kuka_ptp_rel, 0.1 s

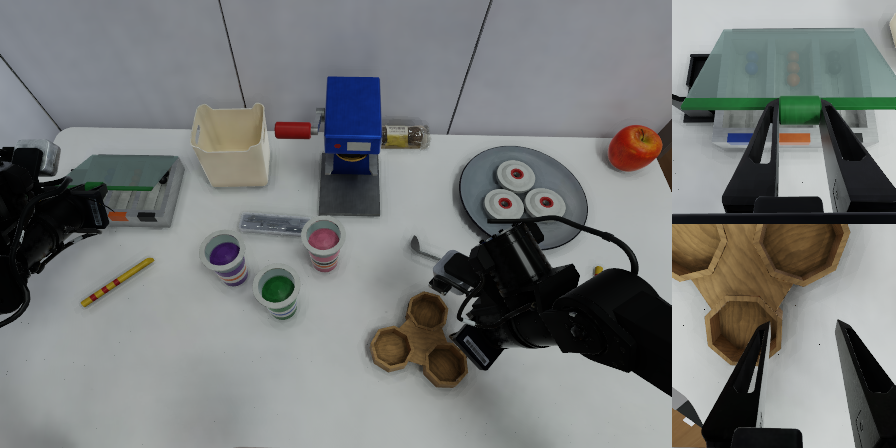R joints 31 94 -60 38 5 -16, 236 -173 70, 22 23 -95, 74 -68 1, 39. L joints 10 98 -45 -21 -9 5, 419 386 118, 85 1 -53, 1 -100 0, 24. Camera 56 0 656, 50 2 -86, 3 -100 0

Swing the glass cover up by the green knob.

R: PTP_REL {A1 -0.84, A2 1.70, A3 -2.70, A4 1.74, A5 -0.06, A6 -0.90}
R: GRIP(39.4)
L: PTP_REL {A1 -0.21, A2 0.78, A3 -3.44, A4 2.95, A5 0.24, A6 -0.07}
L: GRIP(0.0)
